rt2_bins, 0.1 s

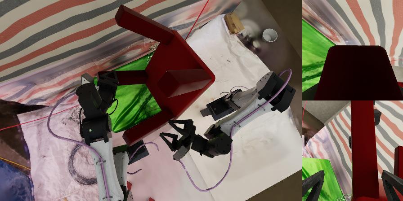R 26 84 747, 77 63 9, 30 -48 83, 89. L 303 186 743, 70 -50 -51, 28 -47 84, 45. Camera 51 138 1387, 15 -8 -99, -44 -90 0

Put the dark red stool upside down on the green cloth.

0 119 121 127 126 127 128 1 128 128 128 128 128 128 255
